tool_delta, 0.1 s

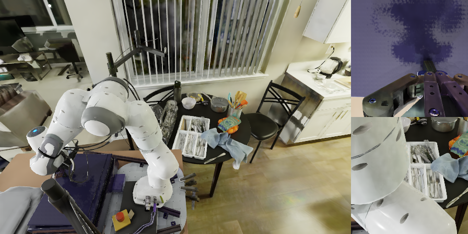R -615 862 518, -7 100 0, 4 1 -100, 0. Camera 1211, 0 65 76, 100 0 0

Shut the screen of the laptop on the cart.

R487499514500498502500
